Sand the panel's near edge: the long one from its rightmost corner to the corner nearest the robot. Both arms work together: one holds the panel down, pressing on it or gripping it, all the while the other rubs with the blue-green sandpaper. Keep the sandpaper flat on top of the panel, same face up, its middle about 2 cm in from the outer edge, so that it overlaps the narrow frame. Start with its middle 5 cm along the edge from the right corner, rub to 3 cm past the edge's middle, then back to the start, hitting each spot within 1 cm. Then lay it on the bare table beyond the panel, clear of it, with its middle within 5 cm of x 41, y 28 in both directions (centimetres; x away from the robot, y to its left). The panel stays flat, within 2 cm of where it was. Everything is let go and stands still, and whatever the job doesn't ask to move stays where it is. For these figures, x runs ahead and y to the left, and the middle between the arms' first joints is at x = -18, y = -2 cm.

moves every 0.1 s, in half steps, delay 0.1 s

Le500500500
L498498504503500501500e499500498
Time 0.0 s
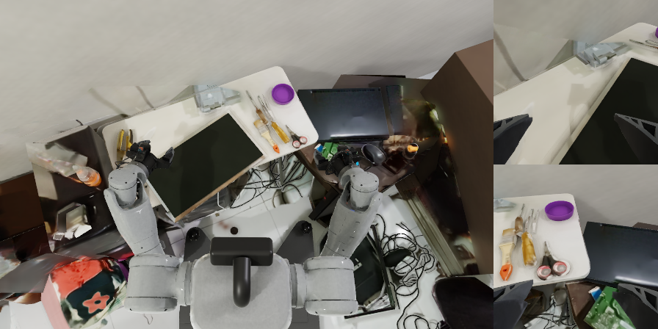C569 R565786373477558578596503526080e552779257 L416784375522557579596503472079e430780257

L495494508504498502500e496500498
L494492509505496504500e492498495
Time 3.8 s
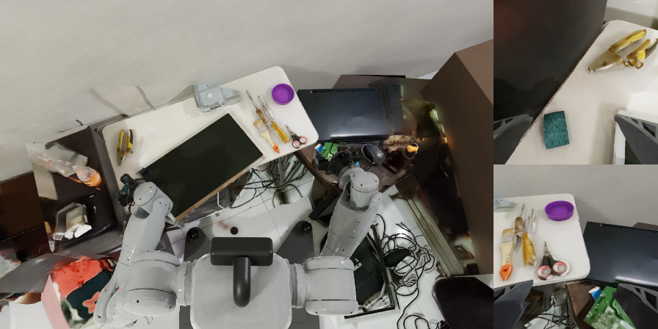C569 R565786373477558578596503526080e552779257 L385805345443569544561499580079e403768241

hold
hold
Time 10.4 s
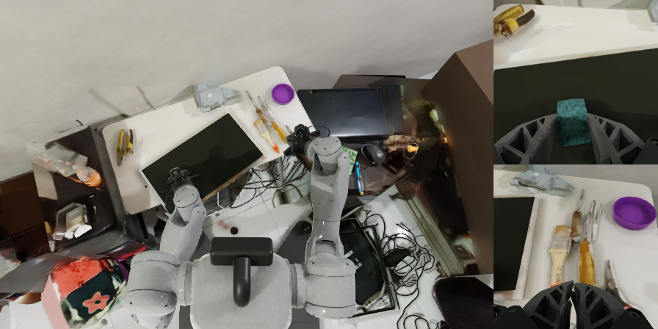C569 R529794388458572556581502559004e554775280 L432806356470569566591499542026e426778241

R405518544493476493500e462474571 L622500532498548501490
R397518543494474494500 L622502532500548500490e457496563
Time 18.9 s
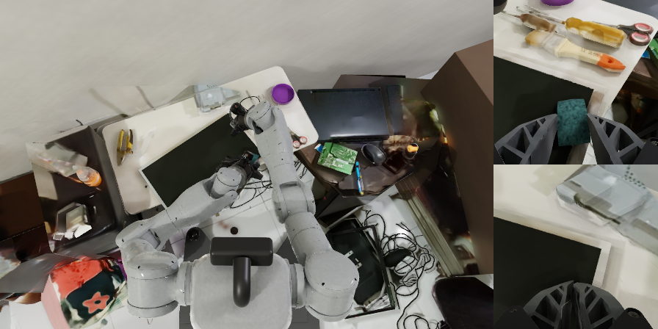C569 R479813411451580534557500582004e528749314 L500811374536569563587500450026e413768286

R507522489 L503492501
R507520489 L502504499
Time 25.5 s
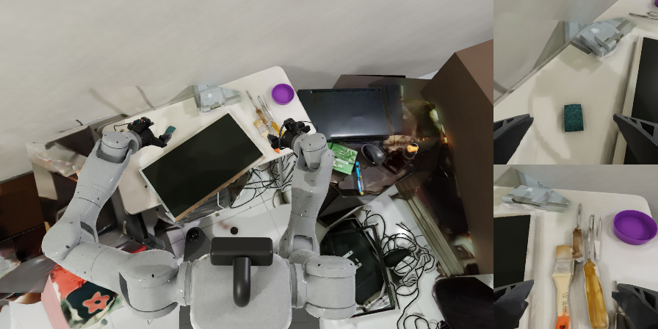C569 R523791393463569563587501550078e534775281 L412798398536569563587500450077e378735280

hold
hold
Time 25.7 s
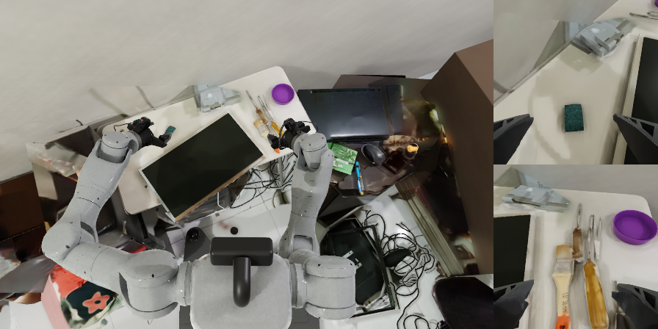C569 R523791393463569563587501550078e534775281 L412798398536569563587500450077e378735280

hold
hold
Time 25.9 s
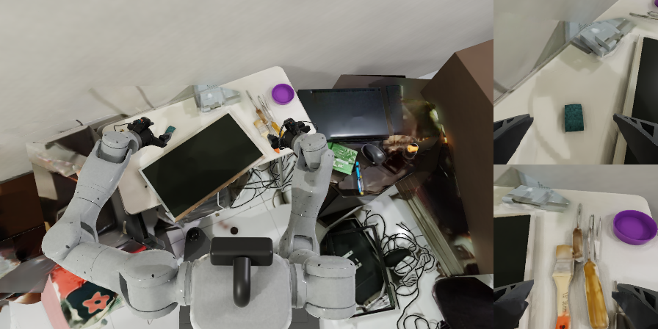C569 R523791393463569563587501550078e534775281 L412798398536569563587500450077e378735280

done
